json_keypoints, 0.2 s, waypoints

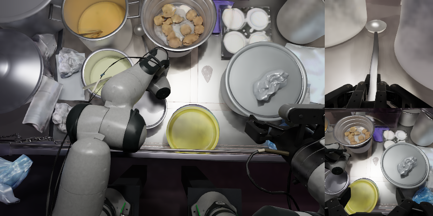R 355 -273 598, 49 0 -87, 0 -100 0, 89. L 724 89 15, 70 25 -67, 33 -94 -1, 18. Camera 307 -11 1113, 13 2 -99, 3 -100 -1
{"right": {"points": [296.2, -273.7, 702.2, 355.1, -218.5, 597.9, 355.6, -327.7, 597.6]}, "left": {"points": [640.4, 59.5, 95.9, 730.1, 71.1, 14.8, 717.8, 106.7, 15.0]}}

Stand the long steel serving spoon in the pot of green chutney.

{"left": {"points": [616.6, 58.4, 134.2, 694.8, 75.1, 44.2, 689.0, 94.2, 44.9]}}
